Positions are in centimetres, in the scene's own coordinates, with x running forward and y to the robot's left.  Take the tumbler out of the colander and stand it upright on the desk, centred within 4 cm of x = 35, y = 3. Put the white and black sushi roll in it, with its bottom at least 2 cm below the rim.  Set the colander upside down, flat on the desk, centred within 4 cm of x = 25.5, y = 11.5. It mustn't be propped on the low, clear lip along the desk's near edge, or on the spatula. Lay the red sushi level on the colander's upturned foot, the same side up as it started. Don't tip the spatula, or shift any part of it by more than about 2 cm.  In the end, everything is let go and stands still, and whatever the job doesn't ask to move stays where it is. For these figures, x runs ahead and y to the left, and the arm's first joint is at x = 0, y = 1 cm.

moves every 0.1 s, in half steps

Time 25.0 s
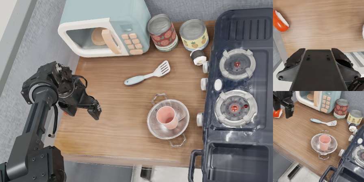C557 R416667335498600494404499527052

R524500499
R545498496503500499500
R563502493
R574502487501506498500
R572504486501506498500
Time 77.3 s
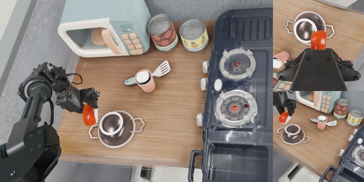C557 R416674342514599500599486509028

R541496484502514501490
R532498489502512501490
R525506491502512501490
R518510492502510501490
R513510494501510498490
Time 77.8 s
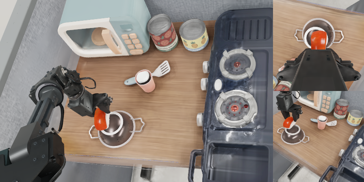C557 R423675339514599499599486501028

R512510496501510498490
R512510496502508501490
R513510494500506500490
R512510496503508499490
R507506499502506501490
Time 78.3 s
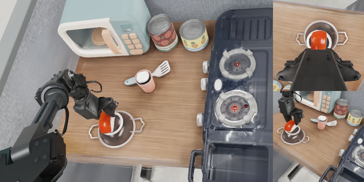C557 R425677337514599499599486496028

R504502500
hold
hold
hold
R501500503500502500519
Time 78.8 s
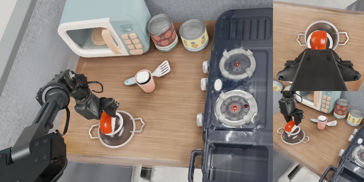C557 R425677337514599499599486495031

R501500503500500500519
R499500502500500500512
hold
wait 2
R500478500
R500456500
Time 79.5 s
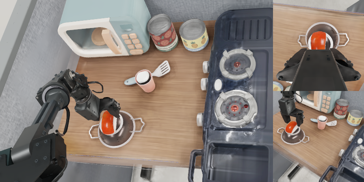C557 R426676336514599496599486494045

R498428504
R498410506506500500500
R495412511510500502500
R495424513512498503500
R497452514510498502500
